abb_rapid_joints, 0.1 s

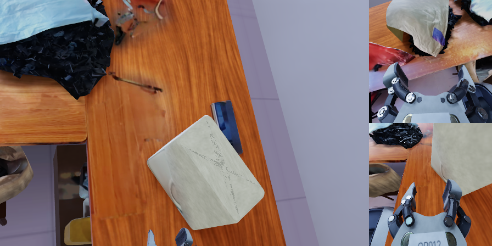R joints -150 -88 142 -111 -66 -42 -10, 171 -492 114, 95 -6 -29, -6 -100 1, 69. L joints 100 -72 -110 -118 57 -24 -62, 454 352 222, 79 -20 -58, -27 -96 -4, 126. Camera 152 -203 869, 32 -43 -84, -16 -90 40
T_ROB_R: MoveAbsJ [-150.5,-88.5,141.7,-110.5,-66.0,-41.7,-10.4], vmax, fine, tool0;
T_ROB_R: g_MoveTo 69.1;
T_ROB_L: MoveAbsJ [99.7,-71.5,-110.1,-118.4,56.7,-23.6,-61.7], vmax, fine, tool0;
T_ROB_L: g_MoveTo 126.2;

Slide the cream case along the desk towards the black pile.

T_ROB_R: MoveAbsJ [-150.5,-87.4,142.3,-106.1,-66.5,-42.6,-14.1], vmax, fine, tool0;
T_ROB_R: g_MoveTo 68.5;
